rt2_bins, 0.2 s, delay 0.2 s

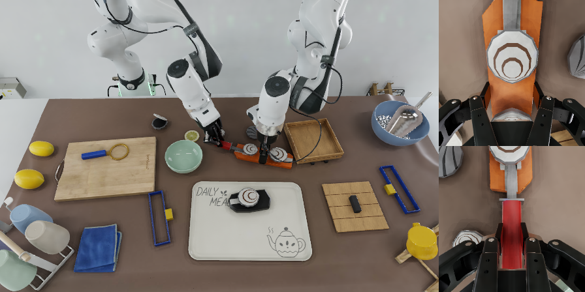R 418 -14 45, 10 37 -92, 96 -29 -1, 24. L 462 148 13, 2 2 -100, -97 26 -1, 63. Camera 1044 -44 891, -58 3 -81, 3 100 1

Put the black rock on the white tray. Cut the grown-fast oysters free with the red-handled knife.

0 121 109 129 128 128 128 255 129 133 129 128 128 128 193
